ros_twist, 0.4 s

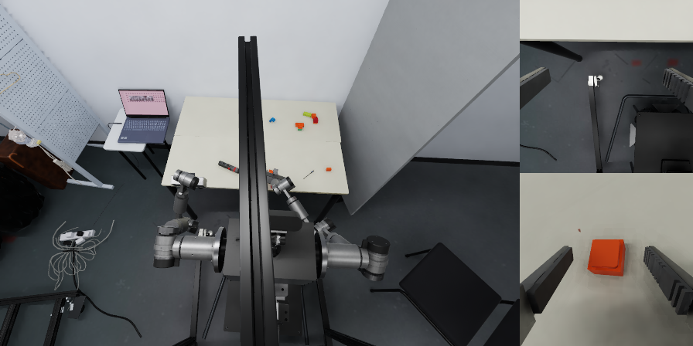R 565 -14 42, 72 6 -69, -14 -96 -24, 58. L 397 414 151, 30 3 -95, 1 -100 -2, 92. Camera -159 28 1338, 48 2 -87, 5 -100 0

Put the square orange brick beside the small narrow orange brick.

right_twist: {linear: {x: 0.022, y: 0.007, z: -0.046}, angular: {x: 0.00, y: 0.01, z: -0.03}}
right_gripper: {position: 0.049}
left_twist: {linear: {x: 0.000, y: 0.000, z: 0.000}, angular: {x: 0.00, y: 0.00, z: 0.00}}
left_gripper: {position: 0.092}
